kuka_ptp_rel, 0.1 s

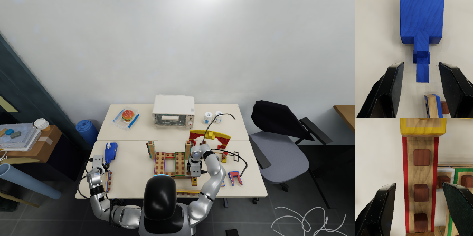R joints -110 -56 116 28 19 -72 71, 249 -155 84, -26 0 -97, 2 100 0, 48. L joints -24 64 22 17 -23 60 -34, 314 389 58, 70 2 -71, 2 -100 0, 37. Camera -111 -44 1030, 63 -2 -78, -2 -100 1

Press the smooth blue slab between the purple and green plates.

R: GRIP(48.5)
